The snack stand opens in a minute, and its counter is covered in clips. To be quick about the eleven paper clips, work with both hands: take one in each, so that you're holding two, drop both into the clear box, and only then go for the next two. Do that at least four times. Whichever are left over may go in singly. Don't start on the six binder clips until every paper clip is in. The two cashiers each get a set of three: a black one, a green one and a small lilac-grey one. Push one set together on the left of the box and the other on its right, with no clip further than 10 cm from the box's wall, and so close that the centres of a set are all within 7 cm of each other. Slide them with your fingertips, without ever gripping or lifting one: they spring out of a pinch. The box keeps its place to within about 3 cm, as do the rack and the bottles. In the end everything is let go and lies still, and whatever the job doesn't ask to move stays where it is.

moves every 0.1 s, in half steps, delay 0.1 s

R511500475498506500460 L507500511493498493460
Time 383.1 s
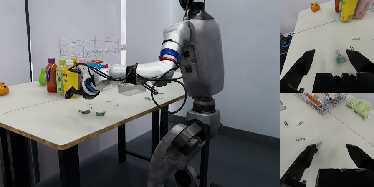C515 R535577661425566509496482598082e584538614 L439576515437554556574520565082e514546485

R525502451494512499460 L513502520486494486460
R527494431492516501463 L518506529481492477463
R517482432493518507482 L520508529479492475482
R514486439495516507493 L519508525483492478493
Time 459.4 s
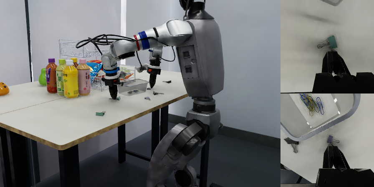C515 R512590611486599494477503597000e554525618 L472590559509599512588498452000e484528516

R513458508 L496454501
R510464503 L496462499
R502482498 L499480504
R500496498 L503492508
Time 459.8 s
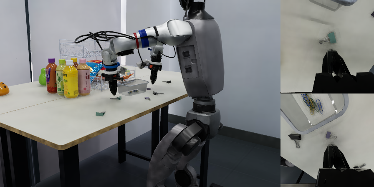C515 R514585612487599495477502597000e555522619 L471585559509599512588498452000e484526515

L501492510
R498496502 L499492510
L499494508
L499496506
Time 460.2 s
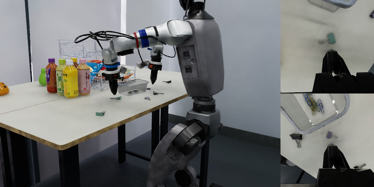C515 R514585612487599494476502597000e555522619 L472585560509599512587498452000e484525516

L499498504
L499498504
hold
hold
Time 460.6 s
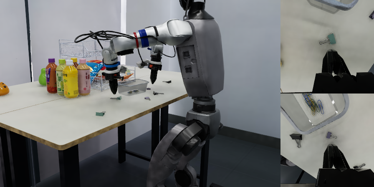C515 R514585612487599495476502597000e556522619 L472584560508599512587499451000e484525516

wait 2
R517500526499510504500 L518498502502514498500
R532498551499522510500 L538498503504528499500
R528500544497520510500 L538498503502528498500
R523498539496518512500 L539502497502528498500
R528496548496522512500 L543502498501530496500
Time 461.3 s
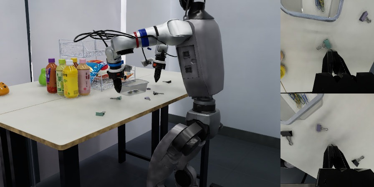C515 R518584620482598496488502599000e562521621 L477583562511598514580499440000e484525515

R528498546499520510500 L539502497503528496500
R524498546498520512500 L541502497501530496500
R531498557500524512500 L545502498501534496500
R528498550501520510500 L539504497501528496500
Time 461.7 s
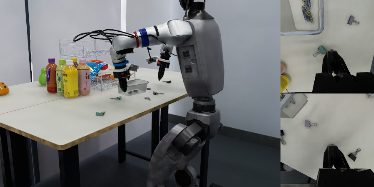C515 R524583629476597498502502600000e570519622 L484582562516598514569499427000e484524514

R528498550500520512500 L538502499503530496500
R533500559500524512500 L544500500503532496500
R531500553503522510500 L539502497500528498500
R528502550503522510500 L538504499500528498500
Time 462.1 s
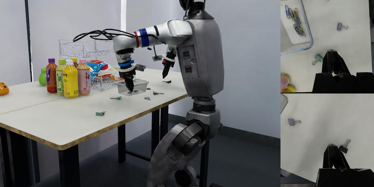C515 R529583639470595503516502599000e576517622 L490582563520597513554499416000e484525514

R528502550503522510500 L540506499501530496500
R531502553501522508500 L540506499501528496500
R520502533501514506500 L527504497498518498500
R520504529501512504500 L521506497498516498500
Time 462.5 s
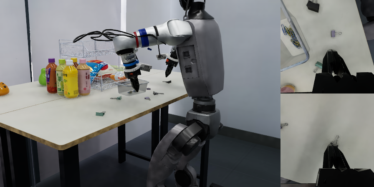C515 R533583647465593508527502596000e579517621 L496582564524597510541500409000e484525515

R521508527501512504500 L521508497498516498500
R520508529501514504500 L521510497499516496500
R519506525502512502500 L517508496498512498500
R516506518500508502500 L515508496498510498500
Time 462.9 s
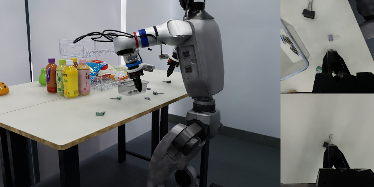C515 R536583652463592512534501594000e579518621 L500583564526596509533499406000e484526516

R514508514500508502500 L513508496498508498500
R516508514500508502500 L515508496500510498500
R516508514500508502500 L515508496498510498500
R513508512500506502500 L513508496498508498500
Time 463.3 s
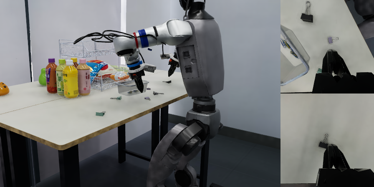C515 R538584655462592514537501593000e580518621 L501583564527596508528500404000e484526517

R509508505 L511506495
R508506501 L505506495
R508506499 L505506495
R508506499 L505506495
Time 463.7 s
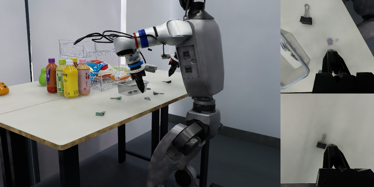C515 R538584656462591515539501592000e580519621 L502584565528596507526500403000e484526518

R506506499 L505506495
R504504501 L503504494
R504502501 L503502496
hold
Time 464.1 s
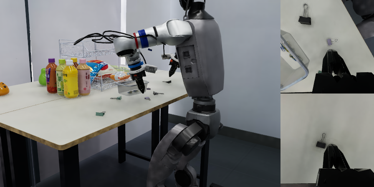C515 R539584656462591515540501592000e580519621 L502584564528596507525499403000e484527518

hold
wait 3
R502514498 L526494505
R504526499500502500500 L551488511
R504534501 L561510512
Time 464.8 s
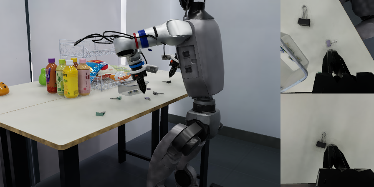C515 R539586656462591514540502592000e580520621 L505584564528596506525498403000e484527518

R502536502 L555534511
R500522500 L529542506
R500508500 L508536503
R495498489 L492520501
